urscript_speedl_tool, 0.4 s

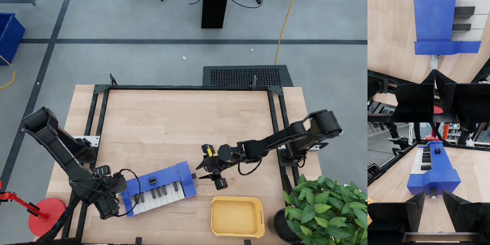R 53 930 197, -79 56 -25, -29 1 96, 36. L -305 918 114, -1 100 2, 31 2 -95, 0. Camera 1013, -1 91 42, 100 2 0

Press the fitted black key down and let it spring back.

speedl(in_tool([-0.018, -0.009, -0.087, -0.02, -0.40, 0.05]), a=5) # right
rq_move(139) # right
speedl(in_tool([0.000, 0.000, 0.000, 0.00, 0.00, 0.00]), a=5) # left
rq_move(255) # left
